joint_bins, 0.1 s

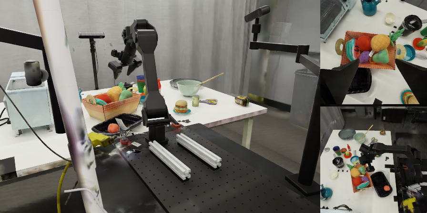R joints -13 115 104 -53 -14 -34, 481 -66 219, 45 15 -88, 40 -92 5, 86. Camera -684 375 477, 82 -47 -33, -50 -87 -1

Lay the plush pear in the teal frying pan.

125 139 135 126 124 120 255
